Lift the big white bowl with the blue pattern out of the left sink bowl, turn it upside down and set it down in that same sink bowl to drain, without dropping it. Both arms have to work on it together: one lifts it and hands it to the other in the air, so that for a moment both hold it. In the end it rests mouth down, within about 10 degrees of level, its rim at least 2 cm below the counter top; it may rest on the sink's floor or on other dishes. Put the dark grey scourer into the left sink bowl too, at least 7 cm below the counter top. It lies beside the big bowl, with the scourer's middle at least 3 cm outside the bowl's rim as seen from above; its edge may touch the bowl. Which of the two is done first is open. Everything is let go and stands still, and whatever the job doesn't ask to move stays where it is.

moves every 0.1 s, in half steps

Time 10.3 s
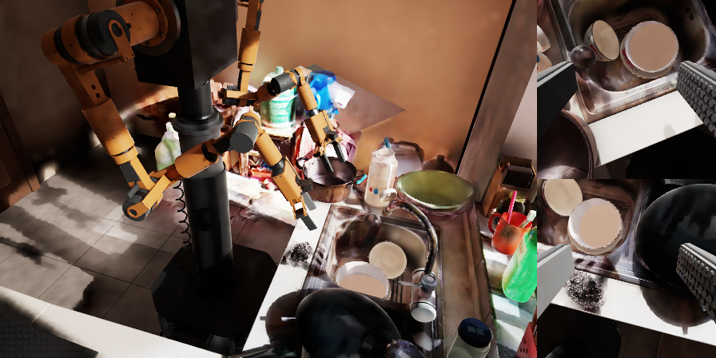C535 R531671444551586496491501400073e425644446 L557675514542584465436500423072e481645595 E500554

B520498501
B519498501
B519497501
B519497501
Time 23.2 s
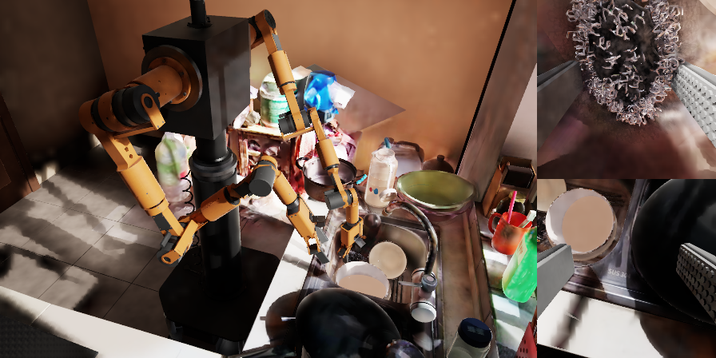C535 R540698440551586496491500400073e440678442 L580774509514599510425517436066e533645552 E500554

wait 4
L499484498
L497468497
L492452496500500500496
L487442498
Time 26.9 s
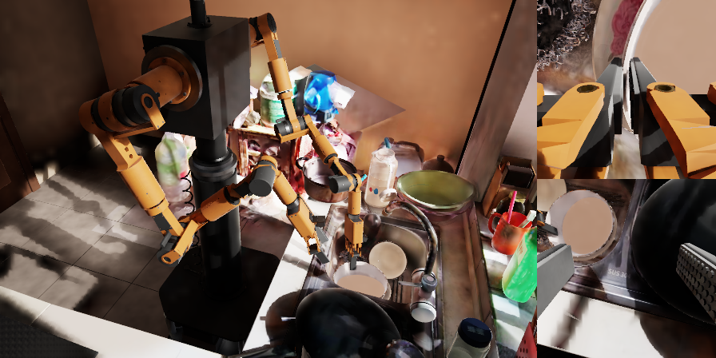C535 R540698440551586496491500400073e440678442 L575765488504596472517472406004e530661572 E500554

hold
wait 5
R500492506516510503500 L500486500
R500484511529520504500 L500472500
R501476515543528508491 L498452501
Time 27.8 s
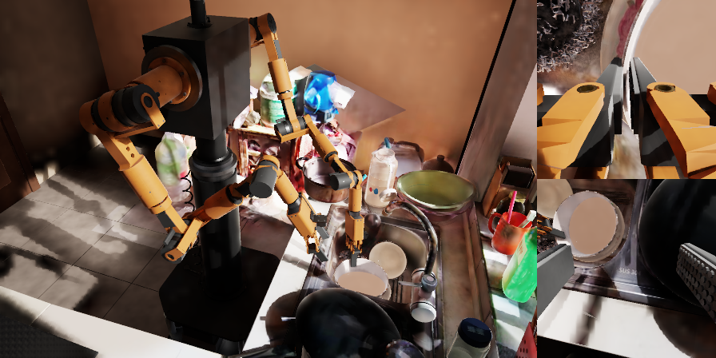C535 R540695441549587504481515403072e444676445 L575761490504596473517473405004e531661574 E500554

R500470519553536511491 L496434499
R501466521555536510488e545482512 L491416503e518502534
R501466521557536510495e535486502 L487400505e525498534
R501466521557536510493 L489396510
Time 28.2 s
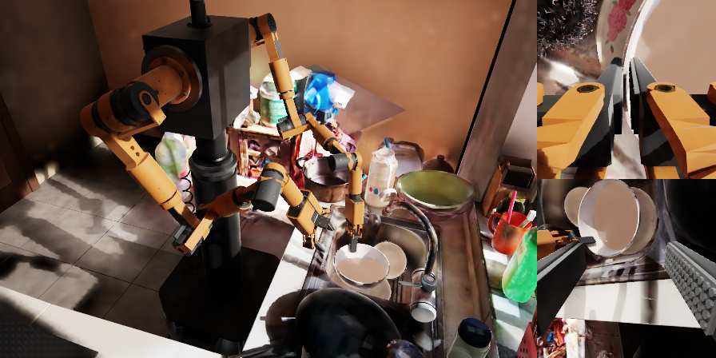C535 R540689444546585524456546423059e453673448 L573744490504596473517473405004e533662580 E500554

R500468519555538510495 L487394507
R499466522557538510491e514490514 L479394506499500496497
R501466521557536510494e502496506 L469400509496500495497
R500468517555536510492 L443420518488502483497
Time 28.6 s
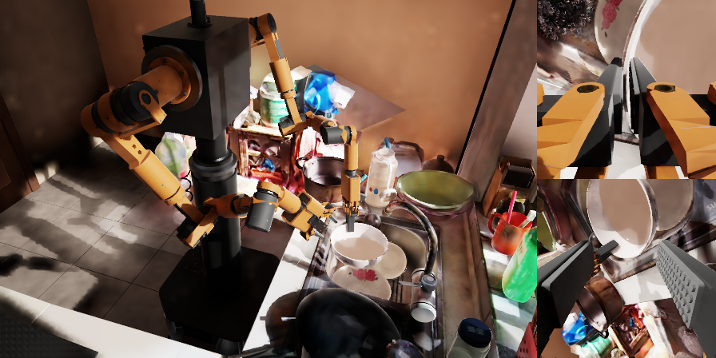C535 R540681449551572547433568470048e457669453 L567719491509595470516469406004e532664585 E500554

R499468520557538510495 L420440526482500473497
R500468519557538510491e487498530 L423462528476502464497
R501468521555536510494e477502525 L433474522471500460497e353574587
R508466527552534509492 L453482512470500458497e338562581
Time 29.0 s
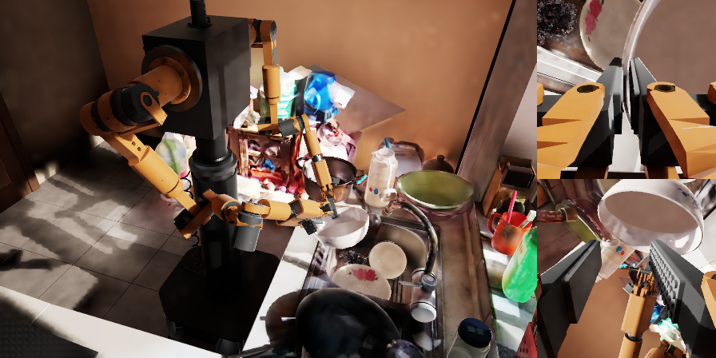C535 R540673453561554558425564519037e455668461 L553710496534581453503449414004e510676602 E500554

R517468534550534510500 L470490506471498461497
R533478552531520504500e478492546 L481484500470500458497
R545488560511506500500e476502521 L485482499470500458497e353510576
R536496547 L487486498477502466497e359502546
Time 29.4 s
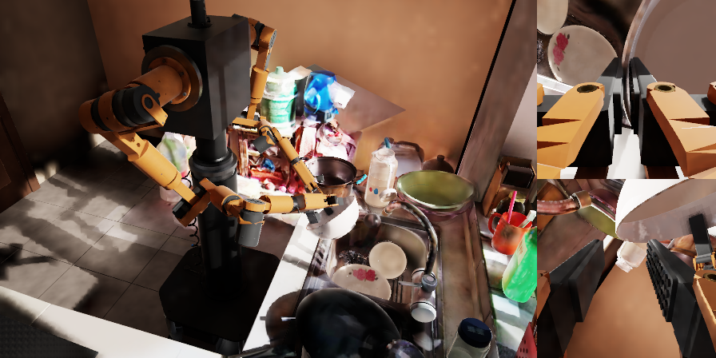C535 R547669464567545559427556540033e452666470 L550706495555556438484434427004e485681618 E500554

R527496535 L487490500482500479497
R515498518e490510491 L494496500490500491497
R504500505e490512484 Le478500499
R499502498 Le485500495
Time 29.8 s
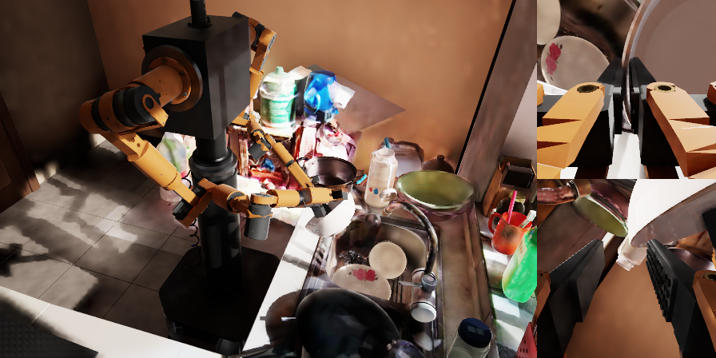C535 R550668467567544560427556540033e451666470 L549706496559548435479431430004e474680621 E500554

hold
hold
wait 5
R508512510498500501500
R516524522496502499500
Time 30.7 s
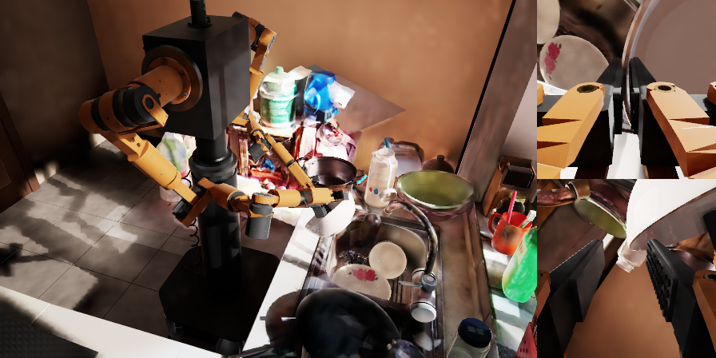C535 R552670468567545559428556540033e450666471 L549706496559548435480431431004e473680621 E500554

R526530531e467514497
R532532535498502501500e469520485
R532532531
R532526531
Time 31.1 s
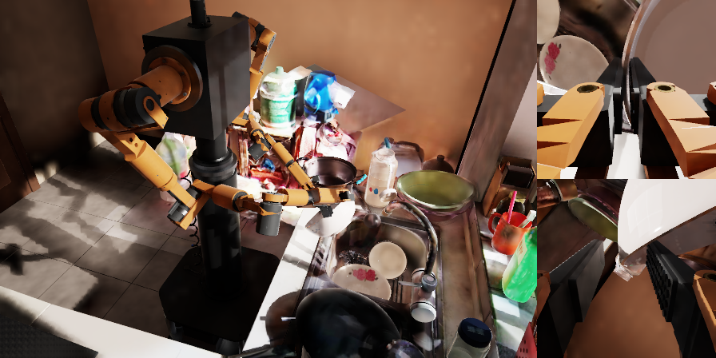C535 R558676475568546557428556540033e446668471 L549706496559548435480431431004e473680621 E500554

R527518522e491516475
R521512516e486522460
R508510506497500499467
R502504499500500500467
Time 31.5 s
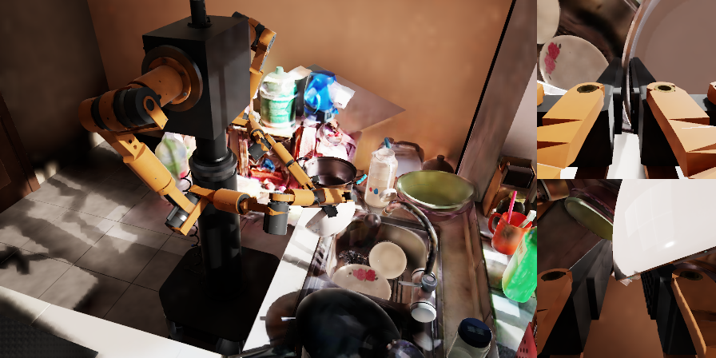C535 R562679478568546557428557539015e444670467 L549706496559548435480431431004e473680621 E500554

R500500500500500500480
R500500500501502502492
R500502500503502501492
R500500500503500501492
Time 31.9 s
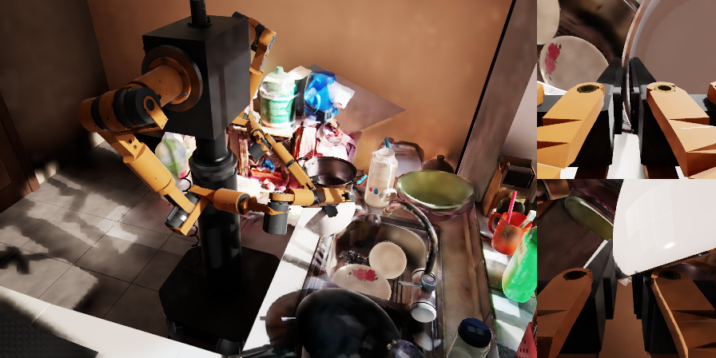C535 R562679478568546557428558539009e444670467 L549706496559548435480431431004e473680621 E500554

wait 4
L502500499500500500533
L502500499500500500533
L500500500501500497527
L499504503504500499509
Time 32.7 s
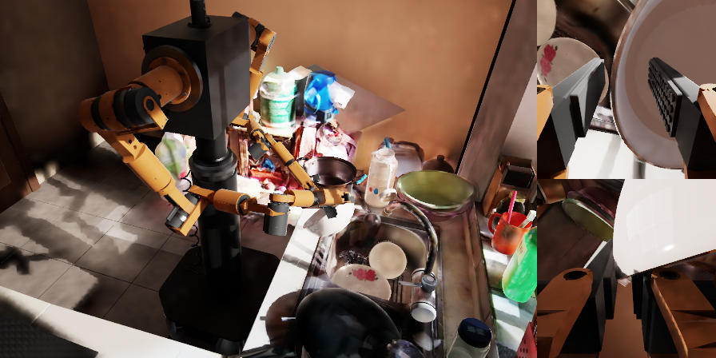C535 R561679478567547557427556540009e444670467 L550704495559547435480430432034e473680621 E500554

hold
hold
hold
hold
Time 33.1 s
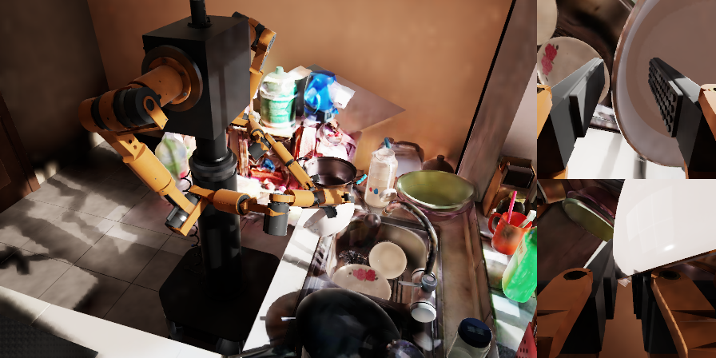C535 R561679478567547557427556539009e444670467 L550704495559547435480430431035e473680621 E500554

hold
hold
hold
L489492512497502499500
R502502499 L477482525
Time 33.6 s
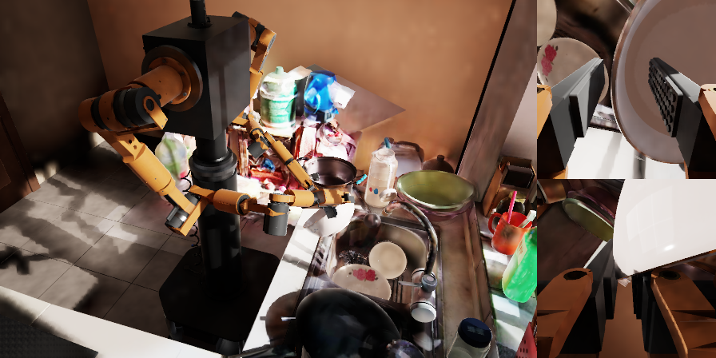C535 R561679478567547557427556539009e444670467 L549703496559547434479430432035e473680622 E500554

Re487518462 L465476540502504499500e451488534
Re483524451 L458472549503506497500e443484543
R487496498490496484492 L475488537506522492506
R475488500483494470493 L498504520511540483506
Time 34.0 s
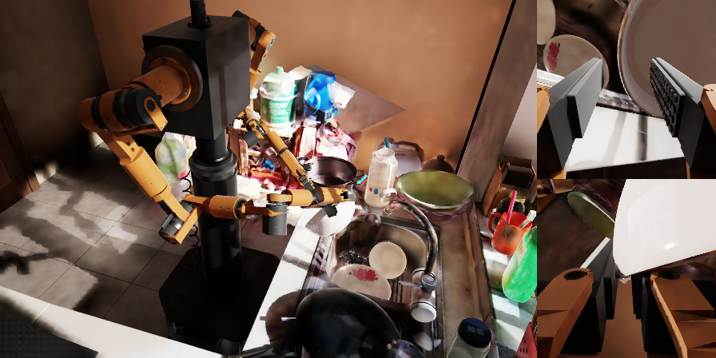C535 R560678478570543557432564535008e438674460 L542699504553546429467434433037e473676635 E500554

R461482505477494459493e400526469 L513504512514546478508
R453480506472492450493e383526456 L512506511514546478506e653462580
R446488508471488447493 L513508512514546478508
R441500512473490448493 L513508512514546478506
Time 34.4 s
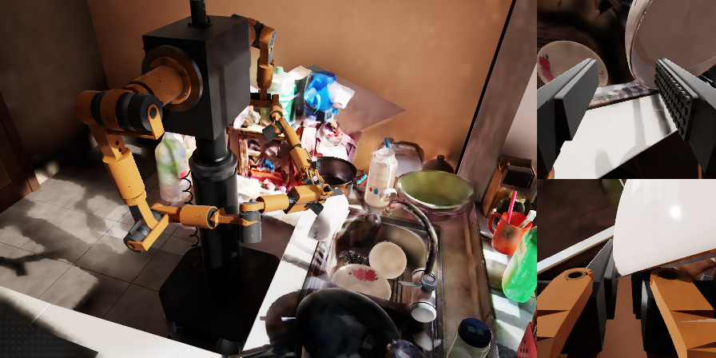C535 R551674480579526555460591514008e415677454 L544700506533546418436448444045e505667651 E500554

R440508517474490450493 L517508511514544478508e631432541
R441516519475490452493 L516506509514544478506e619430526
R440524521474490450493 L512506511512544481508
R438530524472492451493 L515508512512544481506
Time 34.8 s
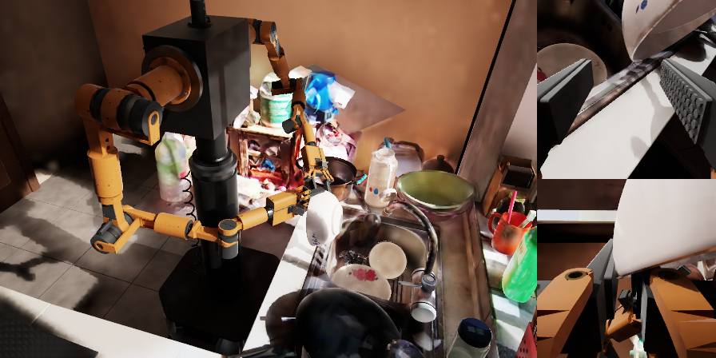C535 R538677485581506558499600491008e396675451 L546702509512551415412465466052e531652656 E500554

R439540526474490450493 L517506511512542481508
R439548530476488449493 L515506512514542485506
R443554531474490450493 L512506511513542483508
R444560535473490448493 L514506510513542483506e553466475
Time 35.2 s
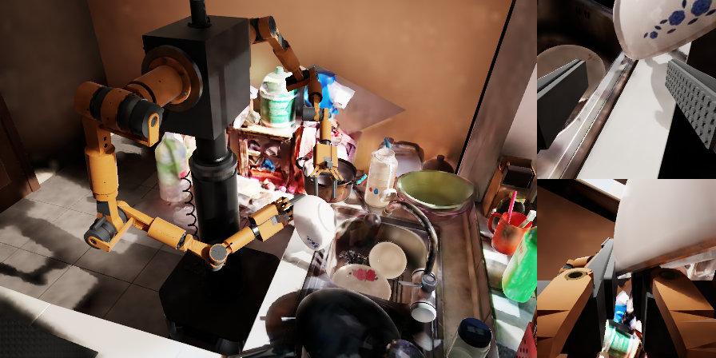C535 R525688492575488565538588472008e393674453 L548704511492559420402483497060e545642654 E500554

R448570533472488446493 L514506510513542483508
R450574533472488446493 L512506509514540485506
R455582535473490448493 L512506511512542481508e540480458
R460590536472490446493 L512506511513542483506e533490454
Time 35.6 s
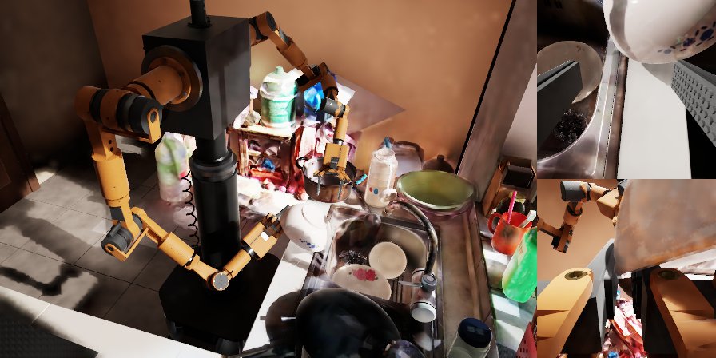C535 R515706499562475575571558460008e404677450 L551706514477570432404496528067e555636646 E500554

R471572527477492459493 L509504507511532488507
R481552517484494472493 L505502502507524491505
R489524510492496484493 L504500501504512494500e498514484
R496504501 Le488522496
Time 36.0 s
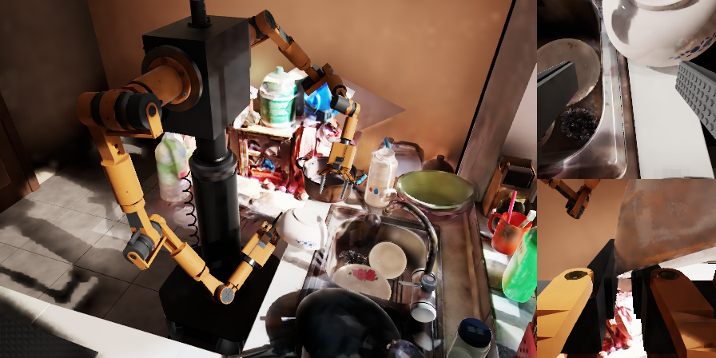C535 R511715503554473580582541459008e417679445 L552706515472574439409500542071e558635640 E500554

R500498500
hold
hold
hold
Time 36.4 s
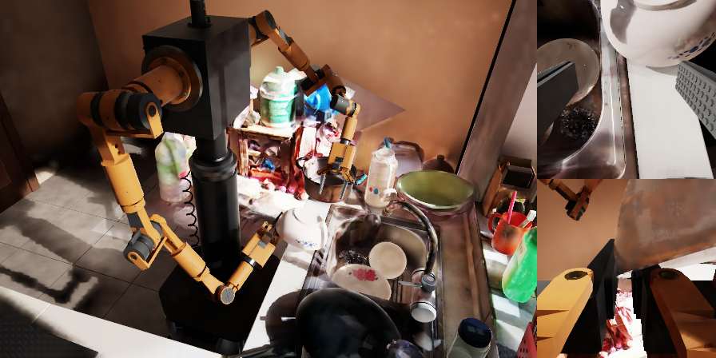C535 R511715503554473580582541459008e417679445 L552706515472574439409500542071e557636640 E500554

hold
hold
hold
hold
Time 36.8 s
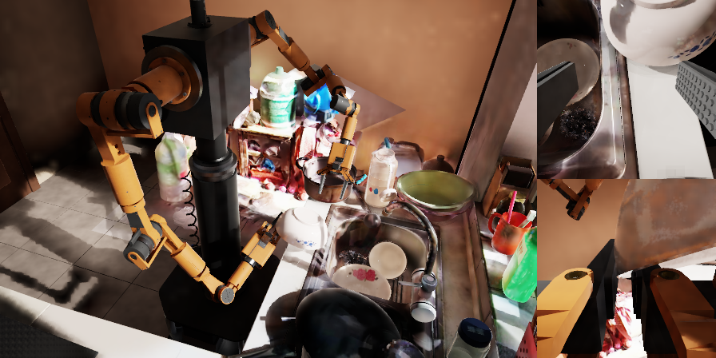C535 R511714503553472580582540459008e418679445 L552706515472574439409500542071e557636640 E500554

hold
R501514497
R501526497501502497493
R503530497
R504532499502502499493
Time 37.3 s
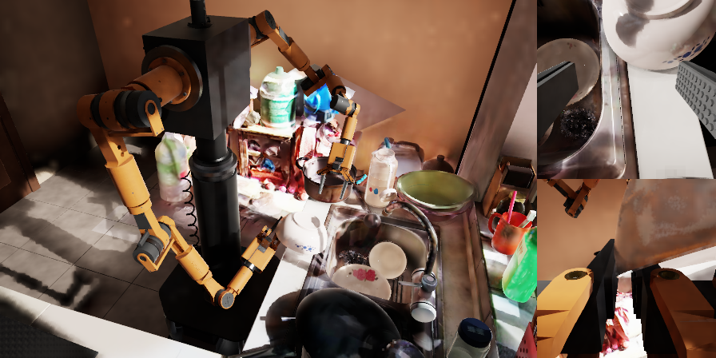C535 R511719502554471579582538458008e424680444 L552706515472574439409500542071e557636640 E500554

R504524499
R502514499
R502508499501500504514
R503504501501500504509
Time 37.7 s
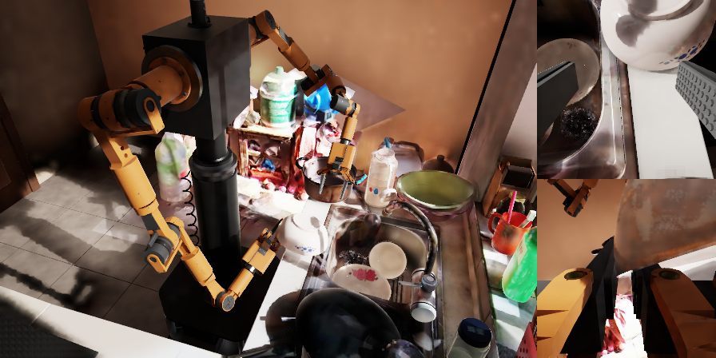C535 R512721502554470578582537457012e430679443 L552706515472574439409500542071e557636640 E500554

R500504500501498504507
hold
hold
hold
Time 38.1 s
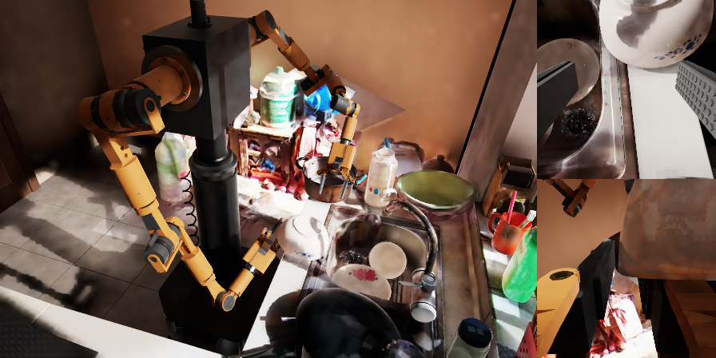C535 R512721502554470579582538458016e430679443 L552706515472574439409500542071e557636640 E500554

R498510501499500503500
R498518501495500504500
R500528500492500507500
R497532499491500510500
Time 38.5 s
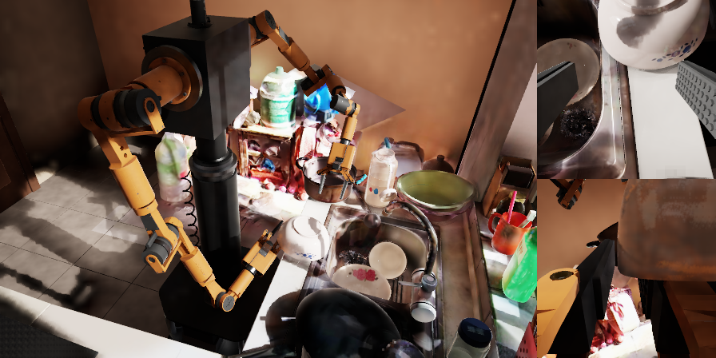C535 R512725502555475580581539456016e429679442 L552706515472574439409500542071e557636640 E500554

R497534499490500508500
R496534499490500508500
R497534499490500508500
R497536499490500508500
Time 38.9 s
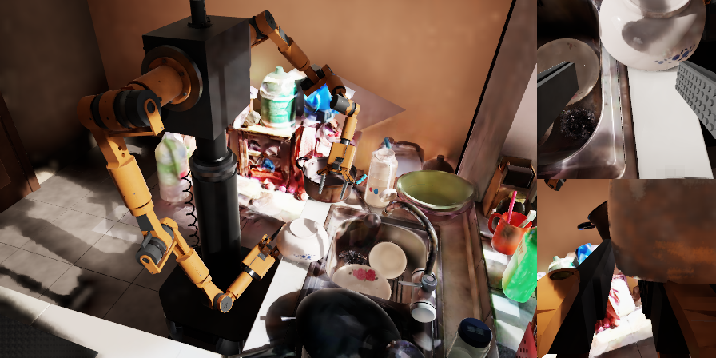C535 R512732502556485581579540453016e425680442 L552706515472574439409500542071e557636640 E500554

R497534499490500508500
R497532499490500508500
R497528499492500507500
R498522501494500506500
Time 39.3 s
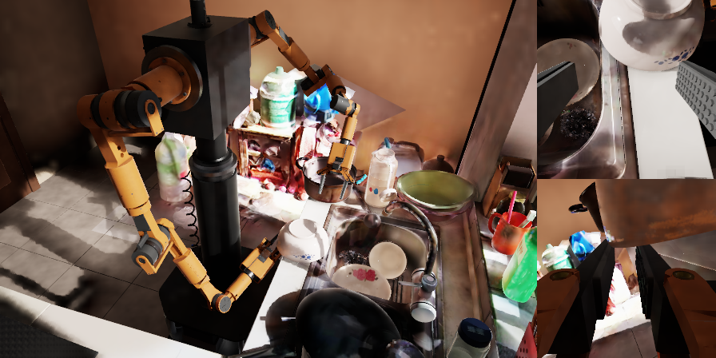C535 R512738501557492582577539450016e423680442 L552706515472574439409500542071e557636640 E500554

R500512500
R500504500
hold
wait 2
R484504485
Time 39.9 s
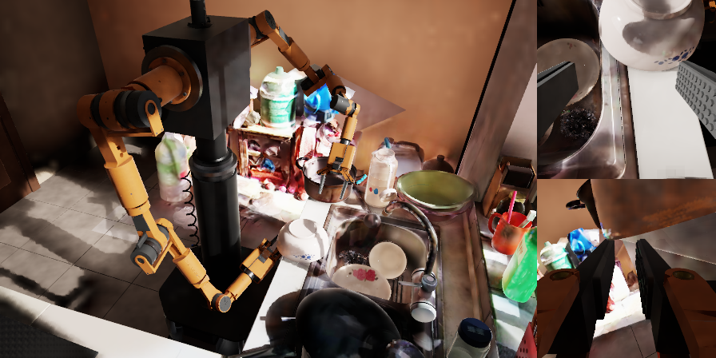C535 R512738502557494582577539450016e423680442 L552706515472574439409500542071e557636640 E500554

R470506470
R457508456 Le476534498
R446510445 Le469544496
R449504440491500503500
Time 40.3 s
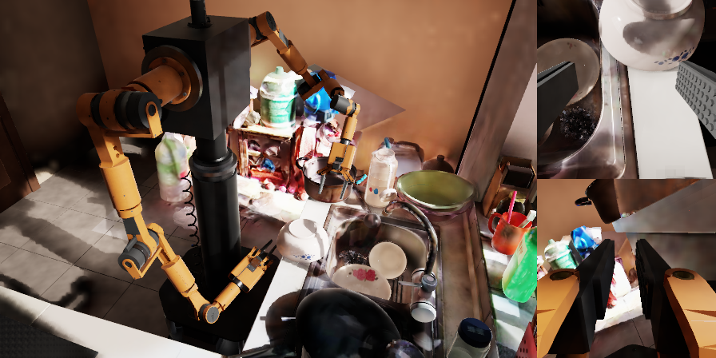C535 R502740492556495582577540450016e414680436 L552706515472574439409500541071e553642639 E500554

R454494438481498507500
R474478452465496515500 Le476532493
R492480477469498513500 Le469538492
R498464477456496513500
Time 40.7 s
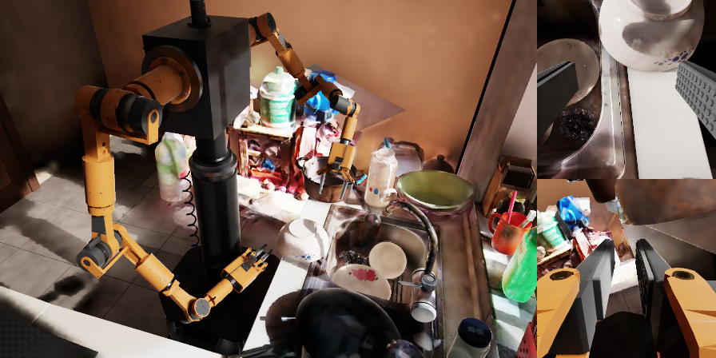C535 R497735483554519582574535443016e393676430 L552706515472574439409500541071e550647638 E500554

R503452465439494526500 L485510499507496495500
R502446457430492525500 L473520497516490490500
R510454462431490522500 L458528496526488484496e460560448
R516464467431490522500 L449532495532486482500e446580419
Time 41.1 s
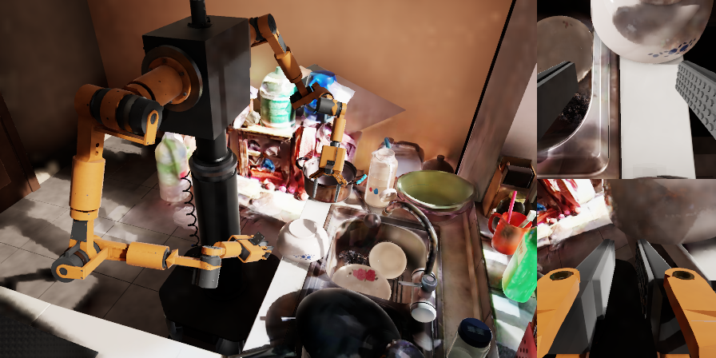C535 R498725475541566563571521433016e390673418 L546711514483585450406502534070e545654630 E500554

R529470473430490523500 L444534490532484482494
R541478477432490522500 L444534490532484482500
R541482479432490524500 L446532492531484480500e429562385
R546476486432492524500e713504573 L445530490533484480500e381578368
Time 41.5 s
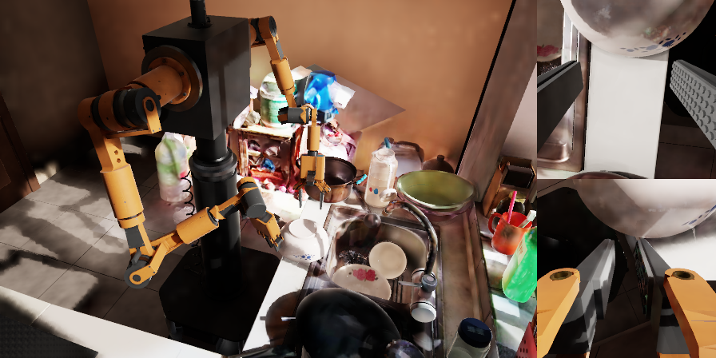C535 R505721470521595522574499433016e425679422 L535718513502596472403509523065e533667610 E500554

R537478491447494519500e664488567 L452524492527486486500
R528482496464496513500 L466516493518490491500
R514492497481498507500 L484510497509494495500e442522463
R507494502 L490502497e471510489
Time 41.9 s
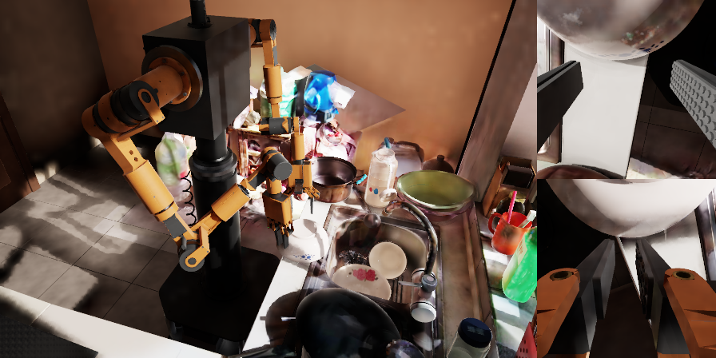C535 R510718470513599501577490437016e447677431 L528721512509598483402512518065e517674595 E500554

hold
hold
hold
R503512497 L504512499
R504522494 L506524498
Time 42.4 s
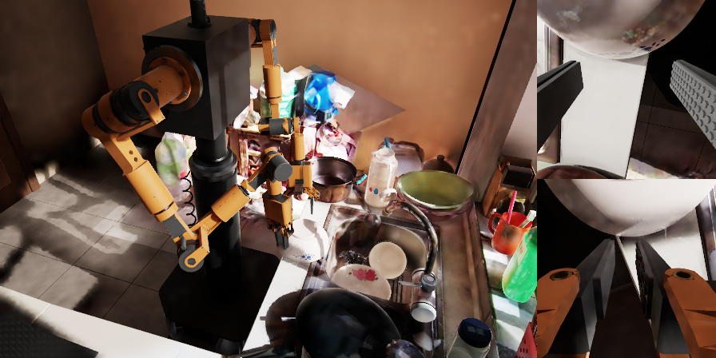C535 R510719469513599501576491436016e447677430 L529723512509598483402512517065e515675595 E500554

R505534490 L507536495e456516496
R506542487 L509542495500498500500e440520493
R508536493 L499538492
R509526501 L496530489
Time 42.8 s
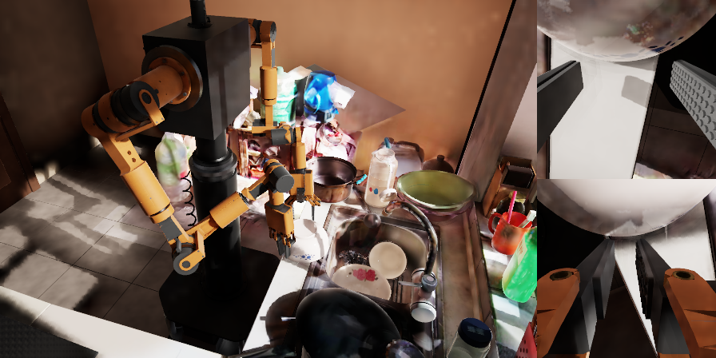C535 R512727467513599500576491436016e444678429 L530731511509598483402512516065e508677595 E500554

R509514507 L495516487e456508477
R508506510 L493504487e447508470
R508502512 L489502487
R509500514 L491502486
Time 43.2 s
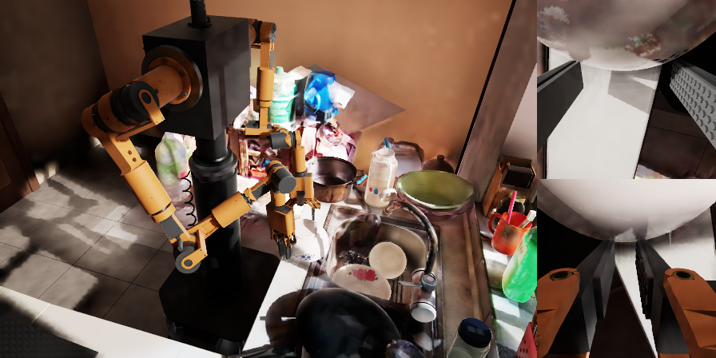C535 R512729468511599499577491436016e445678430 L531732510510598484402513514065e501678591 E500554

R509498514 L491500486e473502478
R512500515 L488500485501502502495e468502475
R512500515 L488500483499502503495
R514500514 L490500484
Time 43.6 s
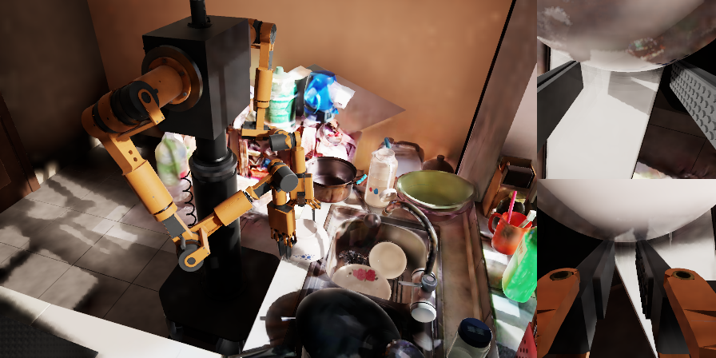C535 R512729468510599498577491437016e446677431 L531732509511598487402513512065e497678588 E500554

R513494512 L491492486498504501506
R511488513 L492486488e484500484
R508478512 L492478490e483500483
R508472510 L492472488498506501500
